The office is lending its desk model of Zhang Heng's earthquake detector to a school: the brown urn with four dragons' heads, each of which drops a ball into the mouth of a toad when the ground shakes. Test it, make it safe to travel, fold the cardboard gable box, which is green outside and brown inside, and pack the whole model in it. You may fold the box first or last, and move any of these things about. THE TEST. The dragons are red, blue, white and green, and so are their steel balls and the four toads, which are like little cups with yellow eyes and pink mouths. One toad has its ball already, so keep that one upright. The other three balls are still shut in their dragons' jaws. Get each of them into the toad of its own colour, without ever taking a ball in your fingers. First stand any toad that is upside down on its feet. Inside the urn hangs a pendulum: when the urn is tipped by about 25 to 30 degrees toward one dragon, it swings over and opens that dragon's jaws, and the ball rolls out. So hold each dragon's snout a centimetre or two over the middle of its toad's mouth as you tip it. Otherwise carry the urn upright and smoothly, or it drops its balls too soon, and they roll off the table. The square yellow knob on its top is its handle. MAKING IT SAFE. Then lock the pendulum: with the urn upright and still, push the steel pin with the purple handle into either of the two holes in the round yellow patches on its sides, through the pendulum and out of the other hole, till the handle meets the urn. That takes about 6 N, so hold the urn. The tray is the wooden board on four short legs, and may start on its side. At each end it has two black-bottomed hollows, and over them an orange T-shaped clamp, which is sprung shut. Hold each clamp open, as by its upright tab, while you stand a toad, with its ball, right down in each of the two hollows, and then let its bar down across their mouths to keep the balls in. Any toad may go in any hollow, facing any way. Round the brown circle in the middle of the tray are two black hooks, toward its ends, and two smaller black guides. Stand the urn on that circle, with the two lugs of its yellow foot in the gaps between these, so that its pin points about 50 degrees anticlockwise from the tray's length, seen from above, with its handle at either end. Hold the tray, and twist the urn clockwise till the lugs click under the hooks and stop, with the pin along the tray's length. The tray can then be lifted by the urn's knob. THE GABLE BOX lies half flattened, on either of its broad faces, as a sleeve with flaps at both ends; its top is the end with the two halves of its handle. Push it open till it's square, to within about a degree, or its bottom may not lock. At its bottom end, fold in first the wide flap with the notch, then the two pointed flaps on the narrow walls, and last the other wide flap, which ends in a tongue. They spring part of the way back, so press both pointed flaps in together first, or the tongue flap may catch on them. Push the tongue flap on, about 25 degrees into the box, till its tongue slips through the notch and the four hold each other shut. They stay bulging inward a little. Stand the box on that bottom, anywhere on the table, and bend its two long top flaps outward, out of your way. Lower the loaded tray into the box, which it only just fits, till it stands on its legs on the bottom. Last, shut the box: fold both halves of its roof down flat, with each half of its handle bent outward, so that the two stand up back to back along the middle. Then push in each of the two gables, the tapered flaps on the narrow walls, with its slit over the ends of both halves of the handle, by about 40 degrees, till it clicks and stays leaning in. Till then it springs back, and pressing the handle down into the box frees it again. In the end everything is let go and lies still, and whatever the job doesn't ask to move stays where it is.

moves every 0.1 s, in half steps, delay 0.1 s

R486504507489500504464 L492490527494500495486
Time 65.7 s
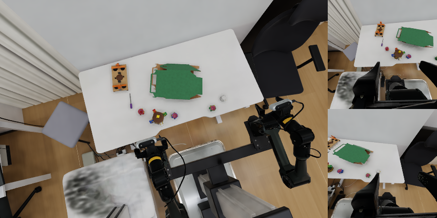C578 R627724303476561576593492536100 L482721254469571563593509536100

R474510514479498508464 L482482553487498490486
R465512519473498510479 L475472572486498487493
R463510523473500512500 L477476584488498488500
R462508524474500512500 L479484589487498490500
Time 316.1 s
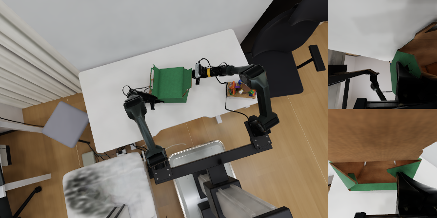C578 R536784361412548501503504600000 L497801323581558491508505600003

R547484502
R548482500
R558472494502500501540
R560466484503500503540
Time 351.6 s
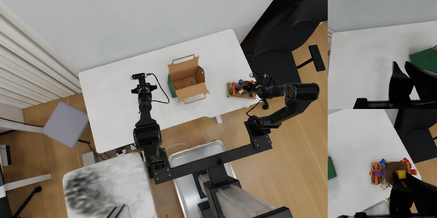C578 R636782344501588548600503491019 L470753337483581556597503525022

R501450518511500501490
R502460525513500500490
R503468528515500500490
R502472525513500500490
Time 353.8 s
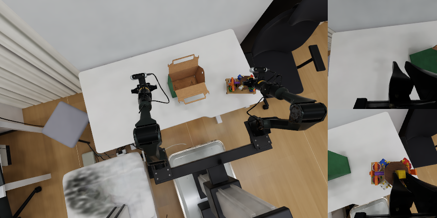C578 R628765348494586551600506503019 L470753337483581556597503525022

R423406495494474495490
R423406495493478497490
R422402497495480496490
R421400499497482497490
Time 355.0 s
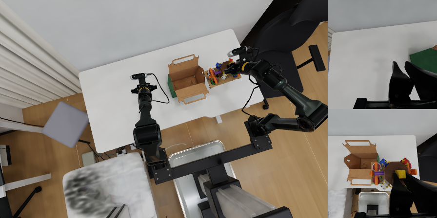C578 R583722349478587545594506534019 L470753337483581556597503525022

R432480504499500493490
R429486505499500493490
R431490506501502494490
R430496508501504494490
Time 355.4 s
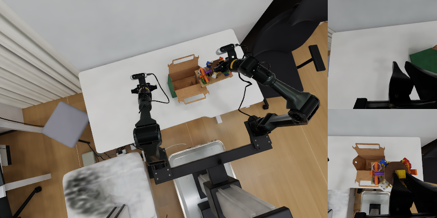C578 R570720350479588543593505536019 L470753337483581556597503525022

R429500507501506494490
R433502507501506494490
R433504507503508495490
R436504506504508495490
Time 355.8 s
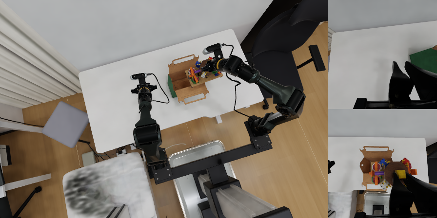C578 R556722351480588542594505535019 L470753337483581556597503525022

R442502506505508498490
R464496506504508495490
R473492505506508496490
R480490506506508496490
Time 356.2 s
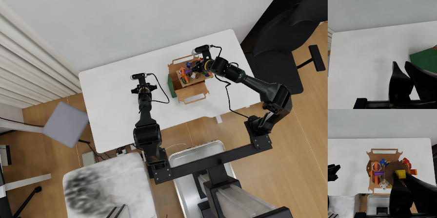C578 R544725352480588543594505533019 L470753337483581556597503525022

R481490507506508496490
R484488506505508498490
R489488504505506498490
R495486502506506496490
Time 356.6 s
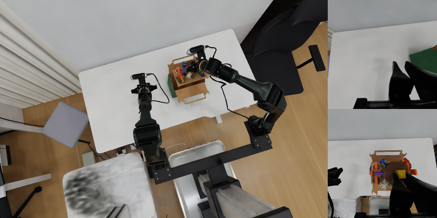C578 R538727352480587544595506531019 L470753337483581556597503525022

R497484503506506496490
R498484504506506496490
R497482505506506496490
R500482504506506496490
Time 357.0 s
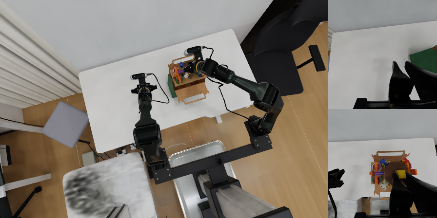C578 R535728352480587545595506530019 L470753337483581556597503525022

R507482503506504496490
R512480503506504496490
R514480504506504496490
R514480504506504496490
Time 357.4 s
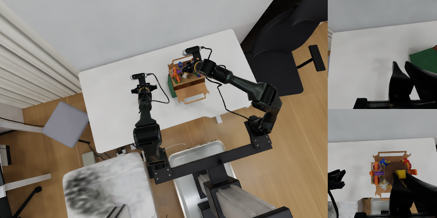C578 R534728352480587545595506530019 L470753337483581556597503525022

R514480502506504496490
R514480502506504496490
R514482502503504497490
R510484502
R506486501
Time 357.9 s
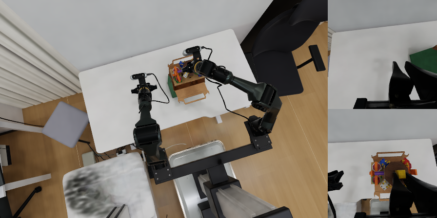C578 R535728353483587547596504529019 L470753337483581556597503525022

R504488502
R502492501
R500496500
hold
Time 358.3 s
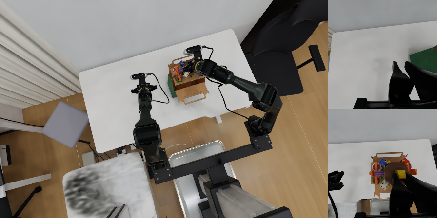C578 R535726353483586547596504528019 L470753337483581556597503525022

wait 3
R500506500
R500512500500498500490
R498516499
R498520499
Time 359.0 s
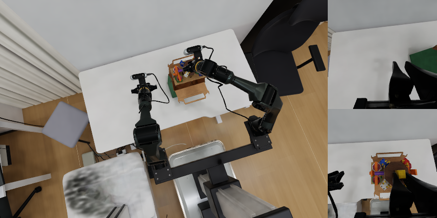C578 R536726353483586547596504528019 L470753337483581556597503525022

R497522501
R496520500
R496520500
R497520503
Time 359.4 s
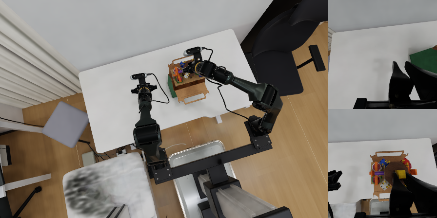C578 R536729352483587547596503528019 L470753337483581556597503525022

R496518500
R496520500
R497520501
R497520501
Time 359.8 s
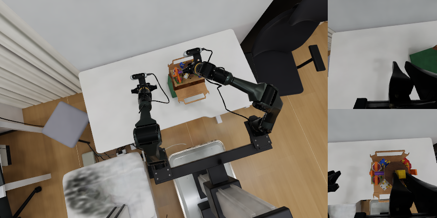C578 R536731353483586547596504528019 L470753337483581556597503525022

R497522501
R497522501
R497520501
R497522501
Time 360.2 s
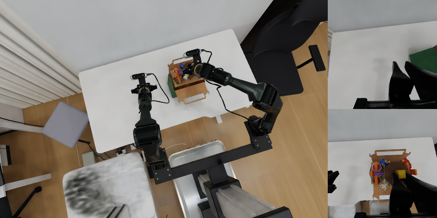C578 R536734353483586547596504528019 L470753337483581556597503525022

R497524501
R497522501
R497524501
R497526501
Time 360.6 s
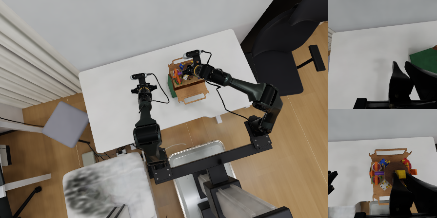C578 R536736353482586548596504528019 L470753337483581556597503525022

R497526501
R497528501
R497530501
R498530499
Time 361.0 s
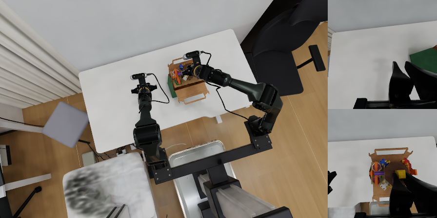C578 R535737353482586548596504528019 L470753337483581556597503525022

R498532499
R498534499
R497534501
R497534501
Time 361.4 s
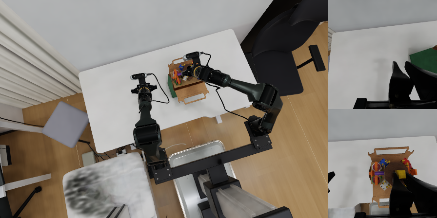C578 R536739353482586548596505528019 L470753337483581556597503525022

R497536501
R498536499
R498538499
R500538500
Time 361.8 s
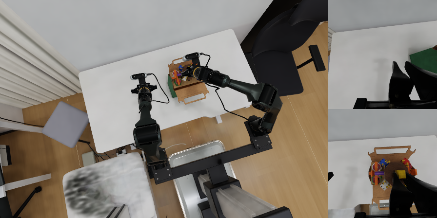C578 R535742353481585548596505528019 L470753337483581556597503525022

R500536500
R498538499
R499538497
R501536498
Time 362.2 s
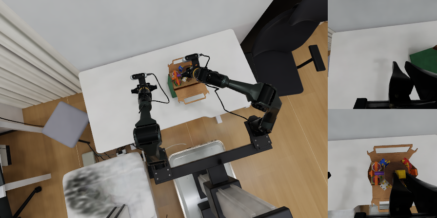C578 R535744353481585549596505528019 L470753337483581556597503525022

R501532498
R501528498
R501524498
R501522498
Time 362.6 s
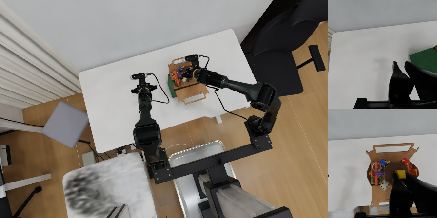C578 R535746353481585549596505528019 L470753337483581556597503525022

R501522498
R501522498
R501518498
R501512498
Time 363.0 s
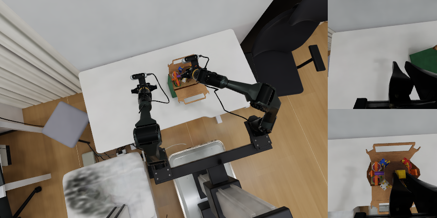C578 R535747353482586548596504528019 L470753337483581556597503525022

R500506500
R500500500
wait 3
R500520500
R500542500
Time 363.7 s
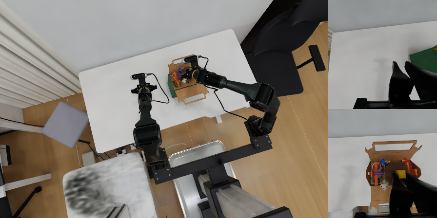C578 R535749353482586548596504529019 L470753337483581556597503525022

R500558500
R500568500
R499570502
R499568502
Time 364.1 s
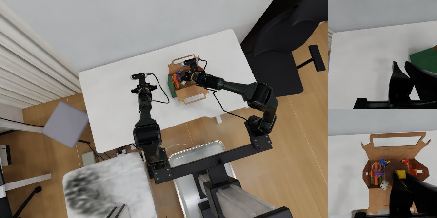C578 R535758353482586548596504529019 L470753337483581556597503525022

R499564502
R499564502
R500562500
R503558499
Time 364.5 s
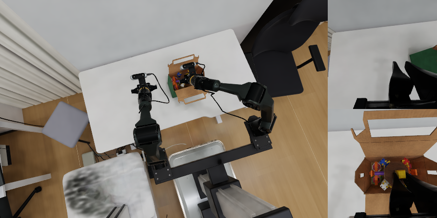C578 R535768353482586548596504529019 L470753337483581556597503525022

R504546500
R504538500
R504530500
R506522501
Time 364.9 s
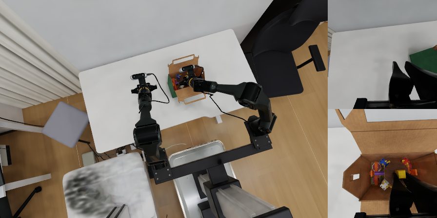C578 R535776353481585548595505529019 L470753337483581556597503525022

R507520499
R509522500
R509522500
R510522498
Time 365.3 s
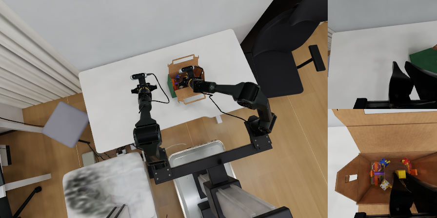C578 R534778353480585549595505530019 L470753337483581556597503525022

R510522498
R510522498
R511518501
R512512499
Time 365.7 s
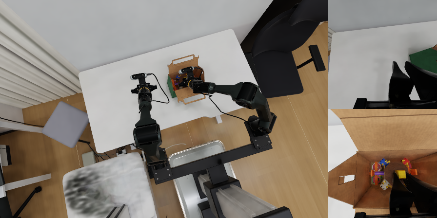C578 R534781353480585549595505530019 L470753337483581556597503525022

R512510499
R510510498
R510510498
R510510498
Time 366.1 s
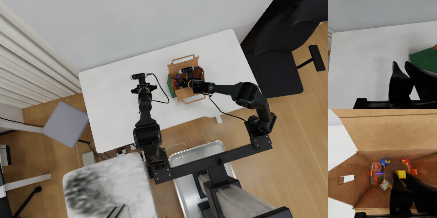C578 R534781353480585549595505530019 L470753337483581556597503525022

R510510498
R510510498
R510508498
R510508498
R508508497
R508512497
R507514499
R507514499
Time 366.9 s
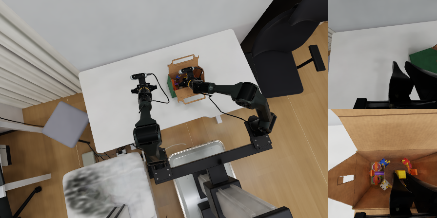C578 R534781353480585549595505530019 L470753337483581556597503525022

R505514498
R505514498
R505512498
R505512498
R505512498
R505512498
R505512498
R505510498
R505508498
R505508498
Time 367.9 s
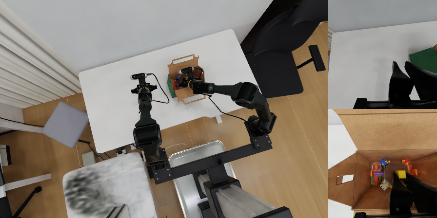C578 R534781353481585549595504530019 L470753337483581556597503525022

R503508497
R503508497
R503506497
R503506499
R503506499
R503506499
R503504499
R503504499
R503504499
R503504499
R503504499
R503504499
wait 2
R503502499500500500518
R503502499500500500518
R503502499501498498514
R504502500501494494500
R506502501502492492500
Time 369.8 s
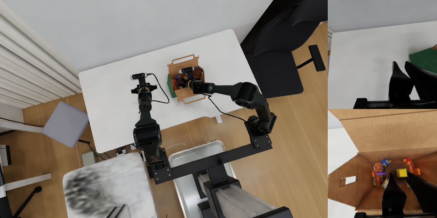C578 R533781353479584549596508527036 L470753337483581556597503525022

R506502501502492492500
R506502501501494494500
R506502501
R506500501
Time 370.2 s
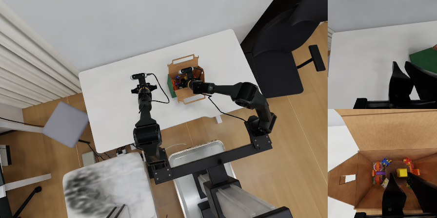C578 R533782353479585549595507530036 L470753337483581556597503525022

R510470487
R514440474
R515412463
R498384462504500506500
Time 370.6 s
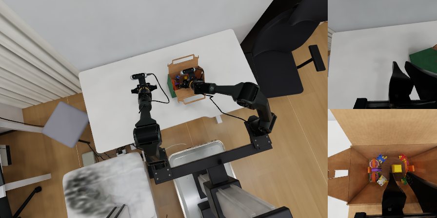C578 R538780351483587547596503529036 L470753337483581556597503525022

R492374459506498507500
R491376456506496507500
R490410469504494506500
R486442483503494508500
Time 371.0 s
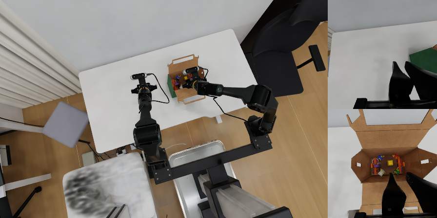C578 R540765345484586548596502528036 L470753337483581556597503525022

R484466491503496508500
R483472494503496508500
R480470495505496509500
R479468497505496509500
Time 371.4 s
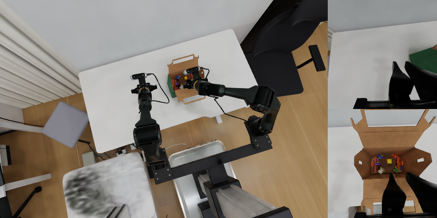C578 R540763344484587548596502528036 L470753337483581556597503525022

R481472498503496508500
R487480500502498505500
R488486501
R493492501
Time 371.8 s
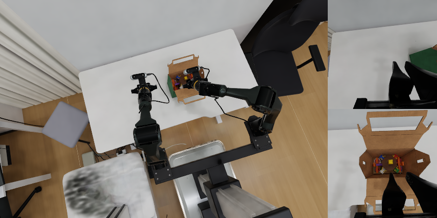C578 R539760343482586548596504529036 L470753337483581556597503525022

R496496500
hold
hold
R518490480492490494464 L520508494503514503478
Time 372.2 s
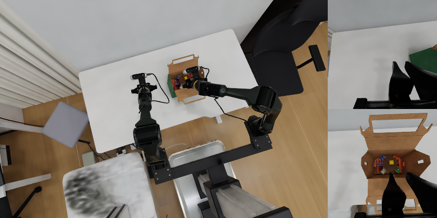C578 R538759343481585549595505529036 L470753337483581556597503525022

R538480460481480489464 L541516488507526508478
R559476448471474487479 L557522482511538509492
R572480445467472485500 L568520481515542507500
R583484479463478490500 L570516482516546503500
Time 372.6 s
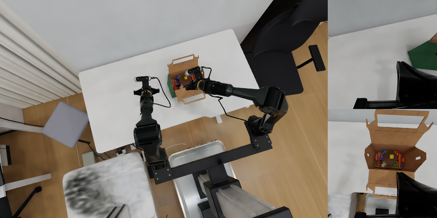C578 R542754337478590538591505540000 L475757334488579560599506512000

R584488508462482496500 L574514483516546499500
R563496516472490498500 L556508488512532499500
R550502534475492506500 L550510488511528496500
R544506549473494510500 L551516484508530493500
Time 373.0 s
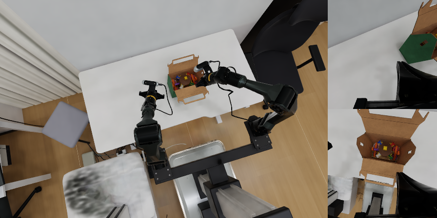C578 R554749337477595519588511547000 L484759332501574567599506491000

R538506551474494512500 L550518483508528493500
R533506562478492519500 L556522479507530490500
R532512565478490523500 L558522480507530485500
R526514554482492520500 L548518482504526486500
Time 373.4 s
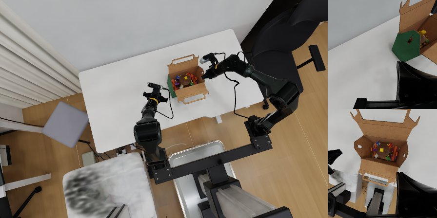C578 R560748346468595507584525548000 L492762330515571569597503476000

R522514557484490526500 L553520480505530485500
R524514564485488533500 L559522477503532479500
R521518574491486540500 L565524473504534473500
R518520576494486541500 L569524470501536470500
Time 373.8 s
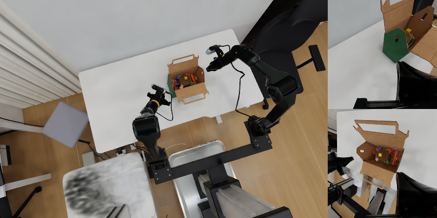C578 R564748357453588497576542550000 L500765328533566567591495459000

R505526571500484544500 L569522470502536468500
R499530564502484543500 L565518475500534467500
R488536554504482544500 L562514480501532465500
R481538551507482543500 L559512481501532465500
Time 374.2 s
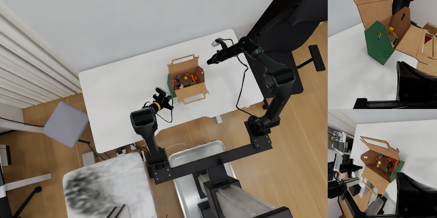C578 R565751369434575494559557557000 L510770324557559558579480442000

R474540543509484542500 L539506487502520477500
R472542538511486543500 L520498494501510487500
R480530524506490529500 L507496499501504494500
R484526521508492526500 L504496502
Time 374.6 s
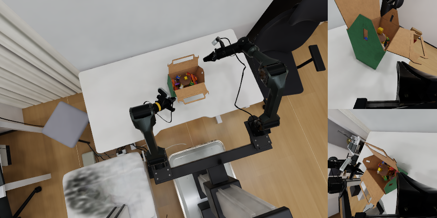C578 R560758376420559491540565565000 L515772323569551551570472434000

R484524521508494526500
R484526521510496527500
R491522514505498518500
R494520513504498515500
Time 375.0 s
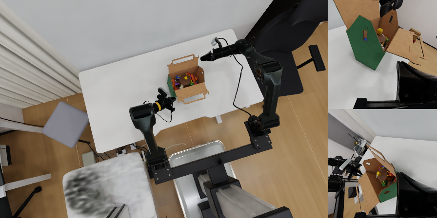C578 R557761379413549491529565571000 L515772323570550551569471434000

R495516511504498515500
R495518511504500515500
R495518511504500515500
R495518511504500515500
